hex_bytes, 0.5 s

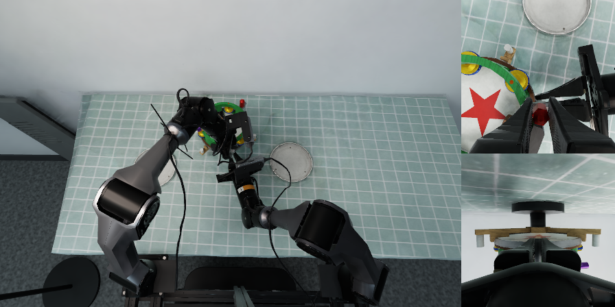R 7 783 324, -28 24 93, -96 0 -29, 8. L 9 709 334, 38 92 5, 13 0 -99, 16. Camera 851, 0 92 39, 100 0 0

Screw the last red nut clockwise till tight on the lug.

8278008088087F27FFFFF7F78037F485080773CBA7
